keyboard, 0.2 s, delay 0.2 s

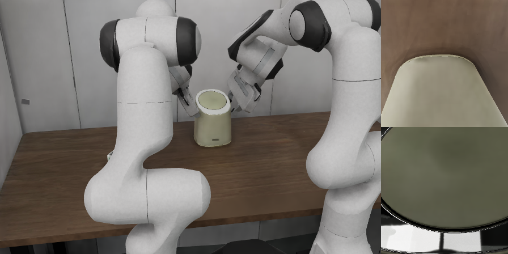R 149 660 1390, -53 85 -3, -22 -10 97, 62. L 13 654 1356, 47 86 19, -22 -9 97, 64. Camera 782, 0 47 88, 100 0 0

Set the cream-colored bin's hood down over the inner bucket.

R> d13 r25 w2 k2 l1 z16 L> a16 r18 s5 k2 z14
